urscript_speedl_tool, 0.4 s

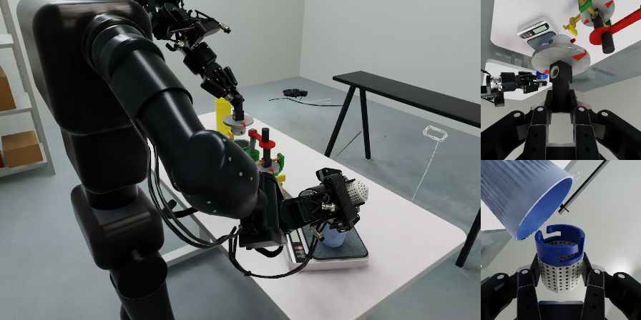R 260 461 695, 74 21 64, -31 -73 61, 51. L -8 312 891, 67 70 -27, 37 0 93, 23. Camera 652, 0 48 88, 100 0 0

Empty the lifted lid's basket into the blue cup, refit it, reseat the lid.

speedl(in_tool([0.007, 0.013, -0.004, -0.01, 0.00, -0.31]), a=5) # right
rq_move(227) # right
speedl(in_tool([0.000, 0.000, 0.000, 0.00, 0.00, 0.00]), a=5) # left
rq_move(255) # left
